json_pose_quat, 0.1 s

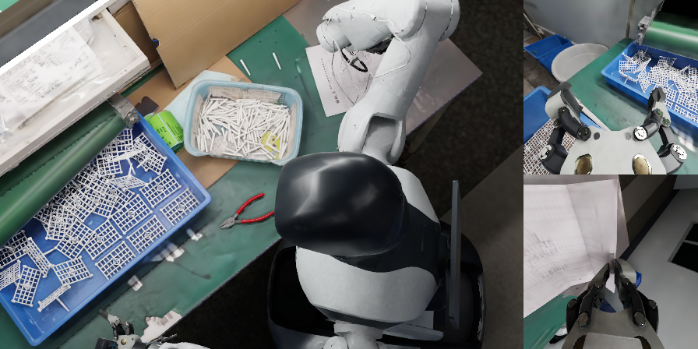R -83 -587 113, -65 -28 -70, -66 -25 71, 8. L 562 250 203, 96 -13 -24, -13 -99 3, 120. Camera 183 245 1694, 3 -27 -96, -99 -11 0
{"right": {"position": [-0.083, -0.587, 0.113], "rotation": [0.324, 0.764, -0.518, -0.208], "gripper": 0.008}, "left": {"position": [0.562, 0.250, 0.203], "rotation": [0.051, 0.786, -0.043, 0.615], "gripper": 0.120}}

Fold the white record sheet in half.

{"right": {"position": [-0.055, -0.573, 0.131], "rotation": [0.395, 0.734, -0.488, -0.259], "gripper": 0.000}}
